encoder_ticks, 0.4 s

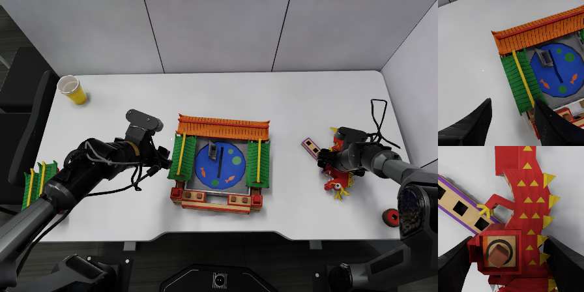R joints -3 101 -44 -8 21 17, 321 -341 39, 27 -6 -96, -25 -97 -1, 78. L joints -27 73 -50 1 38 -2, 292 167 201, 45 -22 -86, -41 -91 1, 48. Camera 2 -5 852, 42 2 -91, 1 -100 -2
2017,3201,1551,1953,2291,2246,78,1744,2882,1482,2057,2485,2027,48

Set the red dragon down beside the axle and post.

2016,3209,1561,1955,2289,2240,38,1742,2879,1484,2068,2466,2026,49
